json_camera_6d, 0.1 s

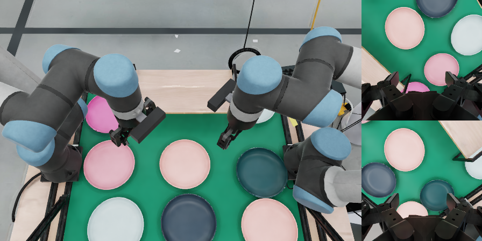R 153 41 751, 1 45 89, 67 -67 33, 85. L -124 30 748, -1 41 91, -66 68 -32, 85. Camera 1018, 1 -43 -90
{"right": {"position": [0.153, 0.041, 0.751], "rotation": [-0.746, -0.591, 0.308, 0.666, -0.667, 0.332], "gripper": 0.085}, "left": {"position": [-0.124, 0.030, 0.748], "rotation": [0.751, 0.604, -0.267, -0.661, 0.681, -0.316], "gripper": 0.085}}

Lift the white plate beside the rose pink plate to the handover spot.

{"right": {"position": [0.154, 0.041, 0.751], "rotation": [-0.746, -0.591, 0.308, 0.666, -0.667, 0.332], "gripper": 0.085}, "left": {"position": [-0.121, 0.065, 0.757], "rotation": [0.672, 0.685, -0.281, -0.739, 0.592, -0.323], "gripper": 0.045}}
